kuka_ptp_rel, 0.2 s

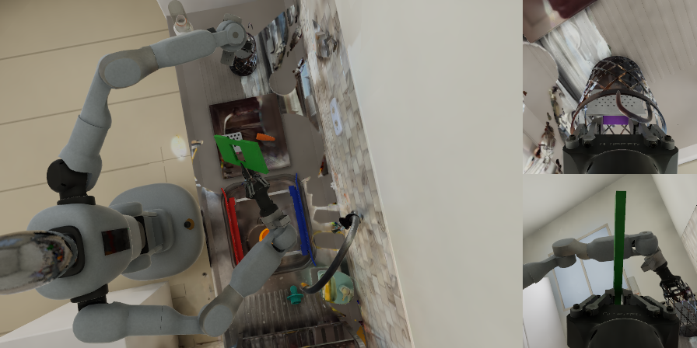R joints 8 77 -63 50 101 -1 -76, 520 168 267, -29 92 26, 87 36 -34, 12. L joints 128 41 -56 -48 -7 -32 58, 604 642 116, 17 27 -95, -87 48 -2, 40. Camera 537 16 1456, 3 9 -100, 98 -19 1

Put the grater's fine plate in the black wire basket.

R: GRIP(0.0)
L: PTP_REL {A1 1.16, A2 -0.15, A3 -1.33, A4 0.45, A5 0.48, A6 0.02, A7 0.36}
L: GRIP(0.0)
